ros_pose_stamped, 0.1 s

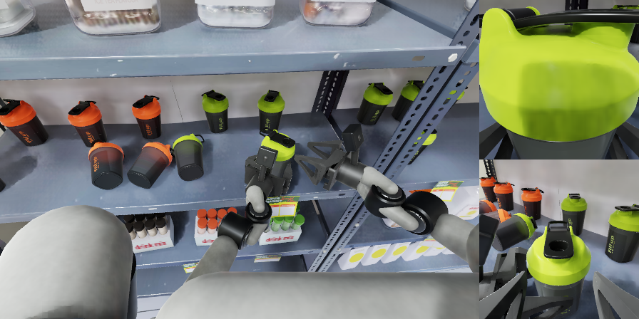R 471 -102 138, 66 75 -8, 75 -66 0, 58. L 518 -44 59, 89 -46 -4, -46 -89 0, 75. Base. Camera 63 62 532, 70 -1 -72, 0 -100 1
right_pose: {position: {x: 0.4714, y: -0.1021, z: 0.1376}, orientation: {x: -0.669, y: -0.301, z: -0.618, w: 0.282}}
right_gripper: {position: 0.0584}
left_pose: {position: {x: 0.5183, y: -0.0444, z: 0.0591}, orientation: {x: 0.702, y: -0.169, z: 0.673, w: 0.163}}
left_gripper: {position: 0.0755}
base: {forward: 0.0000, left: 0.0000, turn_left: 0.000}

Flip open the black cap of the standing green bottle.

right_pose: {position: {x: 0.4814, y: -0.0923, z: 0.1387}, orientation: {x: -0.667, y: -0.307, z: -0.616, w: 0.286}}
right_gripper: {position: 0.0594}
left_pose: {position: {x: 0.5183, y: -0.0444, z: 0.0590}, orientation: {x: 0.702, y: -0.169, z: 0.673, w: 0.163}}
left_gripper: {position: 0.0627}
